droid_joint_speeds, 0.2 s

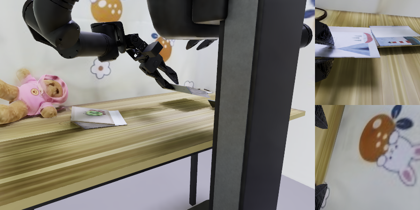R joints 18 -6 -27 -152 18 70 60, 381 -323 226, 78 25 -57, 29 -96 -3, 92. L joints -29 26 -57 -95 -44 -40 -51, 258 -133 87, -18 -71 -68, -6 70 -71, 21. Camera -481 440 240, 81 -53 -24, -55 -83 0

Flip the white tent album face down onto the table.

[0.00, 0.00, 0.00, 0.00, 0.00, 0.00, 0.00, 0.00, 0.09, 0.10, 0.10, -0.68, 0.31, 0.80, -0.99, 1.00]
